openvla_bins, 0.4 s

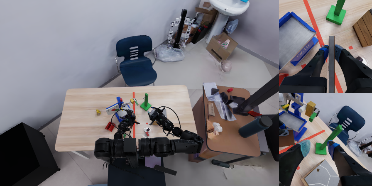R 79 124 1198, -57 -49 66, 63 -77 -2, 32. L -50 186 1298, 31 -25 92, 93 26 -25, 9. Camera 1368, 0 -50 -87

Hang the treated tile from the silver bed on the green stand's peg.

120 186 138 187 141 158 89 128 110 124 121 145 58 0
